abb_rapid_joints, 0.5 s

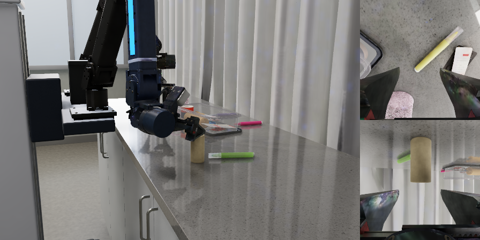R joints -70 124 36 -7 -73 -94, 230 -413 95, 89 33 -31, -35 94 -1, 74. L joints -12 112 57 -34 -3 -66, 304 188 78, 2 3 -100, -80 59 0, 67. Camera -118 -1252 311, 34 92 -20, 94 -35 0
T_ROB_R: MoveAbsJ [-70.0,124.0,36.0,-6.9,-72.9,-94.3], vmax, fine, tool0;
T_ROB_R: g_MoveTo 74.3;
T_ROB_L: MoveAbsJ [-12.4,111.7,56.5,-34.4,-2.6,-66.0], vmax, fine, tool0;
T_ROB_L: g_MoveTo 66.6;

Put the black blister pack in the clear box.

T_ROB_R: g_MoveTo 73.8;
T_ROB_L: MoveAbsJ [-2.6,106.9,43.6,-26.9,-1.4,-42.3], vmax, fine, tool0;
T_ROB_L: g_MoveTo 70.0;
